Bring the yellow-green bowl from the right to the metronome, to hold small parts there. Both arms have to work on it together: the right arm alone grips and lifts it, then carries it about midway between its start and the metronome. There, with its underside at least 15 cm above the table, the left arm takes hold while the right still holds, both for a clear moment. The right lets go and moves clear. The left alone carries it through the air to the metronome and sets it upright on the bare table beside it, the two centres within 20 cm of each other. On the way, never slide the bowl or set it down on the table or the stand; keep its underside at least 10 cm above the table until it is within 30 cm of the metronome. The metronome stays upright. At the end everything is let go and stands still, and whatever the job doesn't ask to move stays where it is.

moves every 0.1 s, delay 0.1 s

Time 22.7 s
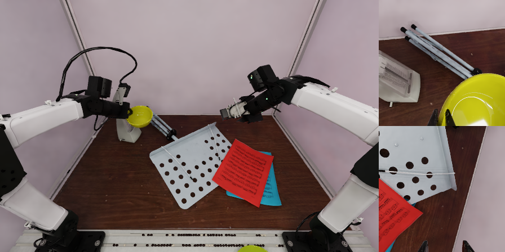C539 R546603390468579552476440576034 L430609407527562574596487476008

L470519483492491495493
L471523482491491495493
L464530480490489494493
L463534481490487494493
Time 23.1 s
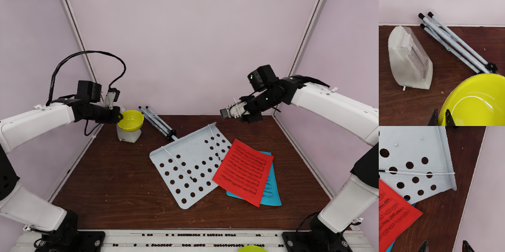C539 R546603390468579552476440576034 L419614403521565573598485486008

L468538481490487494493
L474541482491488494493
L479542486492487494493
L483540490494486494493
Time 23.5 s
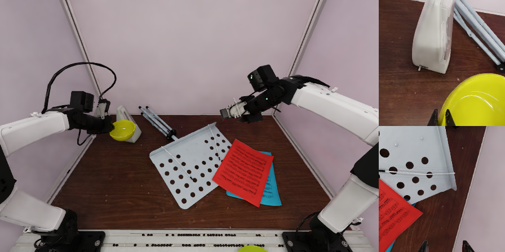C539 R546603390468579552476440576034 L408627396514573567598481501008

L488535493496487494493
L489526497498488496493
L489523499498489497493
L490521501498490498493
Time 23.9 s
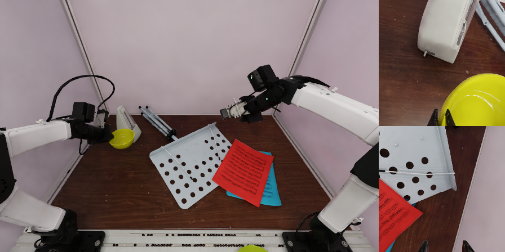C539 R546603390468579552476440576034 L407635394512575565597477508008

L491523500497491498493
L492525499496492498493
L492524498496493499493
L493521498497494499493
